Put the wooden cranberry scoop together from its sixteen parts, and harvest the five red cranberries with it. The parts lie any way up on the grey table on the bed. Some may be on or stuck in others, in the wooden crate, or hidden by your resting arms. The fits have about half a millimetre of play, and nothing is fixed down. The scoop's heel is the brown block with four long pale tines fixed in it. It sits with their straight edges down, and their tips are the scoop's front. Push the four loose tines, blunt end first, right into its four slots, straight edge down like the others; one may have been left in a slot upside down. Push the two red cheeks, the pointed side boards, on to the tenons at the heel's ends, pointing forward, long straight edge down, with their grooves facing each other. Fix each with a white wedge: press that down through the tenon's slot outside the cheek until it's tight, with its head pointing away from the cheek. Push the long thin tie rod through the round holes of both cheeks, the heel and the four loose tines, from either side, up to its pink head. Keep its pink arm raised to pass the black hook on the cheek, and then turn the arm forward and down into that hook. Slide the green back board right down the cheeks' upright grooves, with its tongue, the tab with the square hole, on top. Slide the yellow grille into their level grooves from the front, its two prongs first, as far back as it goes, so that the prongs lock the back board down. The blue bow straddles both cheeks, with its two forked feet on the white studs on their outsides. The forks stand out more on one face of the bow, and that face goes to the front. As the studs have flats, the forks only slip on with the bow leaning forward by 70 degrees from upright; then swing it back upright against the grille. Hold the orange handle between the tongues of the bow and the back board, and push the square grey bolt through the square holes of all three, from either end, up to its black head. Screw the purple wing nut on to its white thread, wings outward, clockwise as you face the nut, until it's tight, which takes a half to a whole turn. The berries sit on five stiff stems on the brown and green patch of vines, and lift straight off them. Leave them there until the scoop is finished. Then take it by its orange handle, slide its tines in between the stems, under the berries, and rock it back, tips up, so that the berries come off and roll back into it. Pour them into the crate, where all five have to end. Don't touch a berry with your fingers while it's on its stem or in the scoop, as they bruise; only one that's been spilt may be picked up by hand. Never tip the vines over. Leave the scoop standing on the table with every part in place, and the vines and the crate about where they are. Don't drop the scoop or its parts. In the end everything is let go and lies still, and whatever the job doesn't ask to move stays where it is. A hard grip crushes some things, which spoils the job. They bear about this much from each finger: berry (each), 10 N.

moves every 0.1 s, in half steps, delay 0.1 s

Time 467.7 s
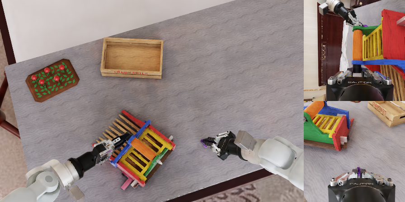C570 R549835334439573531544499590007e651731260 L487811332579523557485597482023e388733237

hold
hold
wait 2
R500506500
R500510500
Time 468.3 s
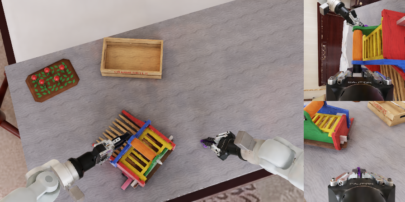C570 R549836334439573531544499590007e651731260 L487811332579523557485597482023e388733237

R500512500
R500512500
R500508498
hold
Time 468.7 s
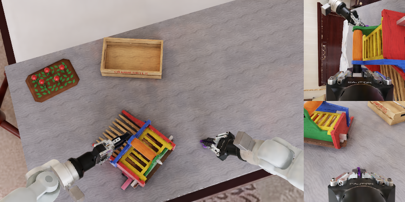C570 R549838334439573531544499590007e651731261 L487811332579523557485597482023e388733237

hold
hold
R500500500500500500514
R500500500500500500514
R500500500500500500511
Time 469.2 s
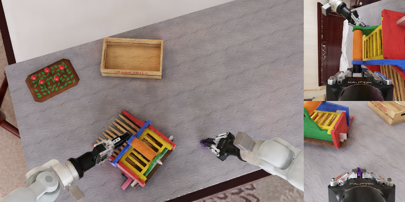C570 R549838334439573531544499590016e651731262 L487811332579523557485597482023e388733237

hold
hold
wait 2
R516480492
R533458483
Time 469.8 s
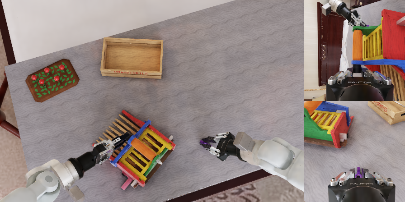C570 R550837333439573530543499590019e652731259 L487811332579523557485597482023e388733237

R530448489503492497500
R518452494504482493500
R508464502507474487500
R502474507508470485500
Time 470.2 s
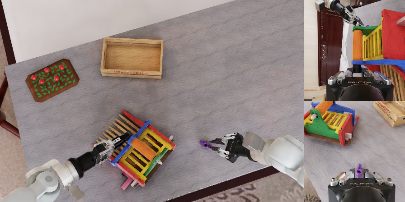C570 R555829330440577524532495595019e654731252 L487811332579523557485597482023e388733237

R499482506506470485540
R500484508506470485540
R499486506506470485535
R498486508508470483516
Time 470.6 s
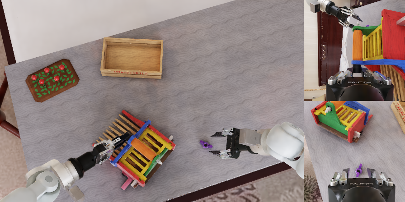C570 R555827330445583514508489599059e652730257 L487811332579523557485597482023e388733237

R496488507508470483506
R494488507506468485500
R497490505506468485500
R498490508506470485500e483500535
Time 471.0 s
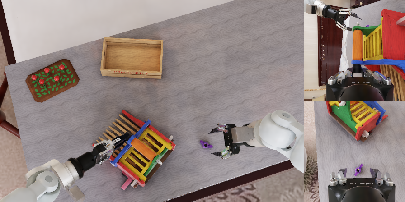C570 R555826330454588505483485597064e649728265 L487811332579523557485597482023e388733237

R497492505506470485500e483502535
R493496504506470485500
R495496503506468485500
R495492505506468485500
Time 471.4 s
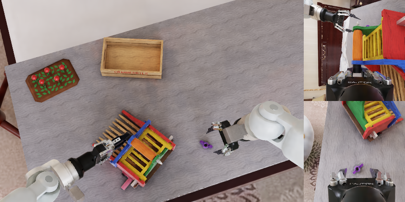C570 R554825330464593499459485590064e645727272 L487811332579523557485597482023e388733237

R497494505506470483500
R497496503506470483500
R497498503504468484500
R497498503504468484500
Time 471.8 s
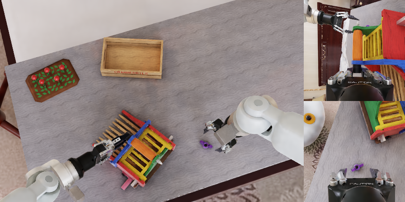C570 R554824331476597496437488577064e640724280 L487811332579523557485597482023e388733237

R497500505506470483500
R495500503506470483500e474498531
R496502501506468485500e472498530
R494504501506468485500
